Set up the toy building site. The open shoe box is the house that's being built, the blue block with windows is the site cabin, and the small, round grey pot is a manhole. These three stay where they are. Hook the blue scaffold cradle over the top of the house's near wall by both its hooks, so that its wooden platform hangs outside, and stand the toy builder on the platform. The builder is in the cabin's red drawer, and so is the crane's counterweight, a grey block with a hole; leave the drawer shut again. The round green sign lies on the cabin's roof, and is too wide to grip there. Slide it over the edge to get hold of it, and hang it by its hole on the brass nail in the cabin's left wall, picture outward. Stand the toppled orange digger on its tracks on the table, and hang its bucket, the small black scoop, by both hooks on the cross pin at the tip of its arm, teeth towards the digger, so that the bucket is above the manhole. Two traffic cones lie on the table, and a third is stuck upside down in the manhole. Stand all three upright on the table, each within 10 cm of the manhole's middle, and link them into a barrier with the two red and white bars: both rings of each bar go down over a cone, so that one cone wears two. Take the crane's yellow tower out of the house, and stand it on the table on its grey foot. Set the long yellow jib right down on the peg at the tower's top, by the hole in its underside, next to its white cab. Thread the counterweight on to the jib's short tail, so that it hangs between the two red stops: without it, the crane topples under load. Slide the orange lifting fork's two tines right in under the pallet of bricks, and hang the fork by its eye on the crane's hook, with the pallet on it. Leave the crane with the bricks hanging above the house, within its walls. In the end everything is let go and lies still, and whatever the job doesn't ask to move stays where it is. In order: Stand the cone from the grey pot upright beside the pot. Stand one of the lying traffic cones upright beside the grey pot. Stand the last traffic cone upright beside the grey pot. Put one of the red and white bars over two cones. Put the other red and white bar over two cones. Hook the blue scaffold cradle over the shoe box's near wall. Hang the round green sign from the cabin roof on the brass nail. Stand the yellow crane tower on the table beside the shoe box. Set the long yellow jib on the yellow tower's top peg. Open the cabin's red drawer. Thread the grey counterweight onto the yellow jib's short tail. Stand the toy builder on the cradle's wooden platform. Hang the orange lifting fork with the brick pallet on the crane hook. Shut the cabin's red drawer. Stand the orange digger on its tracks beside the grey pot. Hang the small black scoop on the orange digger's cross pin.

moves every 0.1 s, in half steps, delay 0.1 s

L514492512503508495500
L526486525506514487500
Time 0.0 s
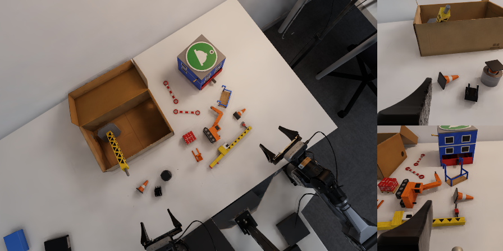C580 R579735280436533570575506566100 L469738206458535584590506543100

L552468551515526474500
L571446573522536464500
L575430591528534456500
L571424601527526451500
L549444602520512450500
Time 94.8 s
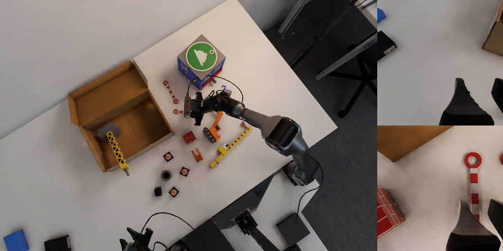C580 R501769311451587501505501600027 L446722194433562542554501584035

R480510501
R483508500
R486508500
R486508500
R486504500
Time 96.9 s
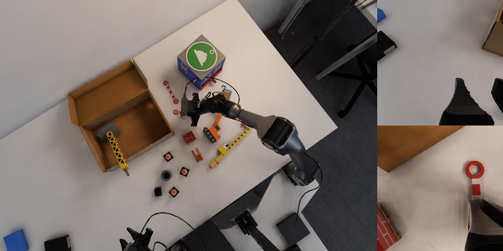C580 R497772312449586503505500600008 L446722194433562542554501584035

R503504499501500498493
R503486499
R503470499502498501493
R498424496505496506493
R492380490510494514493
R488344475514488519493
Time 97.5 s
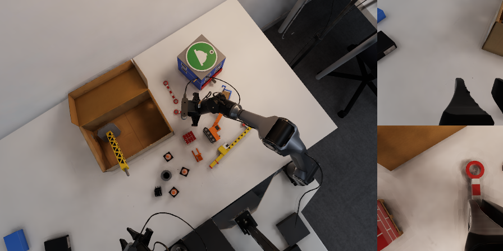C580 R498768312449586504504497600008 L446722194433562542554501584035

R487332462516482523493
R493344432514474519493
R497358410514466515493
R500386381512456508493
R501408362508448503493
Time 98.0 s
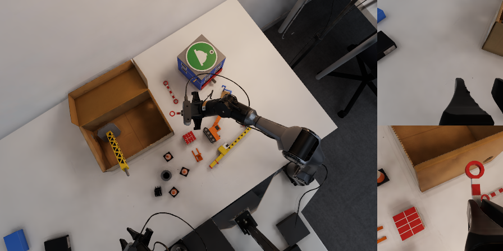C580 R495738302437578505491487599008 L446722194433562542554501584035

R504446347506438495493
R507472339502434490493
R505502338501430484493
R504518340500430483493
R496536348500430483493
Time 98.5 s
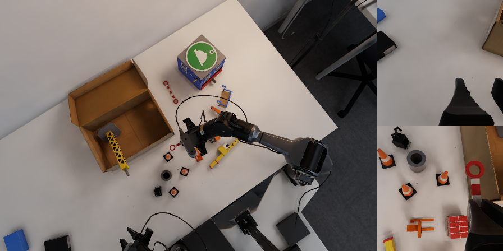C580 R495732271445581480450488586008 L446722194433562542554501584035

R490556357498432482493
R478572370498436482493
R470582382497442483493
R467568414498456489493
R470550438497468493493
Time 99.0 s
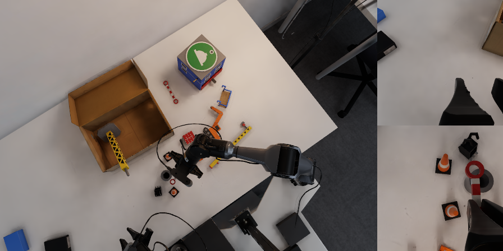C580 R491748243470586459417498556008 L446722194433562542554501584035

R481520467498482499493
R491498489499492502493
R497486498
R497484498
R497484498
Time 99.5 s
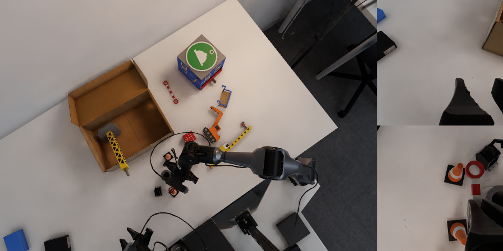C580 R489754238476587456412500548008 L446722194433562542554501584035

R497484498
R498486499
R500490500
R500494500
R500496500
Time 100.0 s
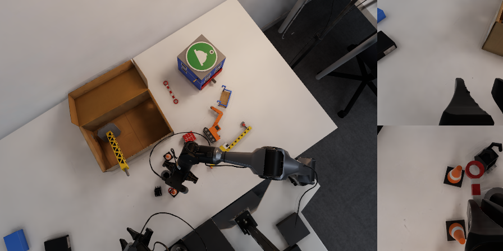C580 R488753237476586456412500547008 L446722194433562542554501584035

R499496502
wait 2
R501500496
R504504491
R505508486
R507510483
R507512483
R506512480
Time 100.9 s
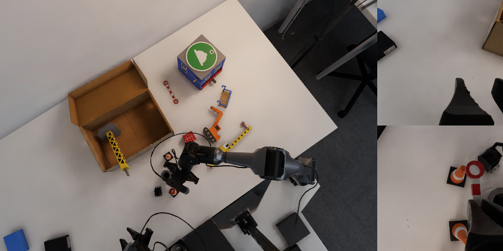C580 R489753236477586455412501547008 L446722194433562542554501584035

R504514481
R502510487
R501508491
R499504494
R499504494
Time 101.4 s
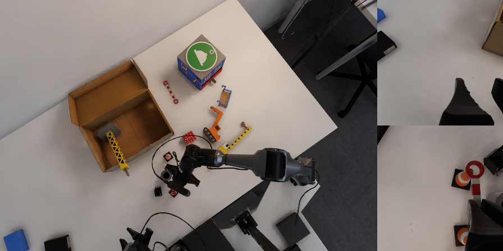C580 R490755234477586455412501547008 L446722194433562542554501584035

R501504496
R499504494
R501502496
hold
hold
